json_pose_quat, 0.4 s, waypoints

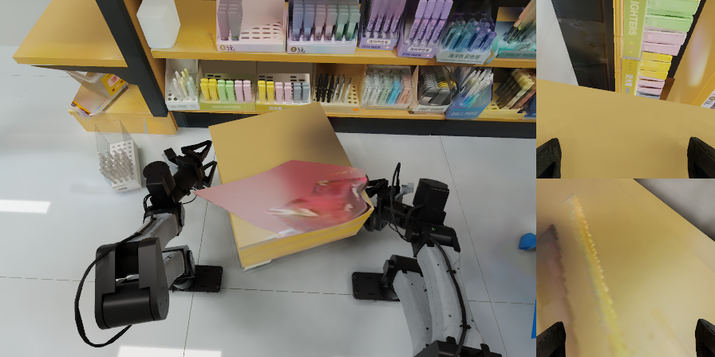R 200 -174 139, 57 70 -43, -46 -16 -87, 79. L 306 228 158, 87 -47 -15, 19 4 98, 77. Camera -166 40 857, 50 3 -87, 5 -100 0
{"right": {"position": [0.200, -0.174, 0.139], "rotation": [0.522, -0.752, 0.386, -0.112], "gripper": 0.079}, "left": {"position": [0.306, 0.228, 0.158], "rotation": [0.579, 0.626, 0.429, 0.299], "gripper": 0.077}}

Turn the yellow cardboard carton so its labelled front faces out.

{"right": {"position": [0.171, -0.147, 0.142], "rotation": [0.524, -0.752, 0.399, -0.033]}, "left": {"position": [0.312, 0.196, 0.173], "rotation": [0.610, 0.646, 0.369, 0.273], "gripper": 0.076}}
